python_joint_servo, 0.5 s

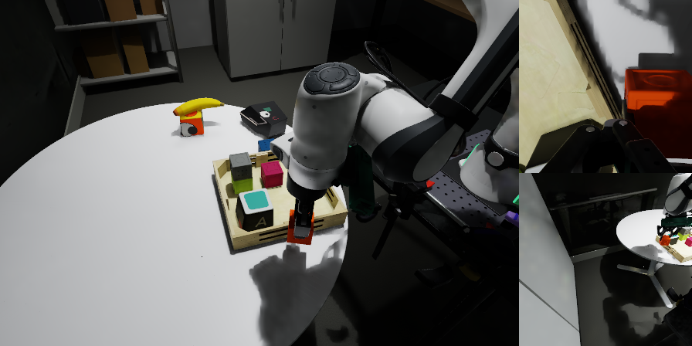R joints 3 19 -8 -127 0 145 31, 547 -63 111, 0 0 -100, 57 82 0, 48. Camera 801 263 653, -31 -65 -70, -90 44 0
arm.servo_j([0.057, 0.338, -0.139, -2.216, 0.007, 2.535, 0.545])
arm.gripper.move(0.048)

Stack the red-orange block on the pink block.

arm.servo_j([-0.053, 0.253, -0.171, -2.248, -0.009, 2.489, 0.268])
arm.gripper.move(0.009)
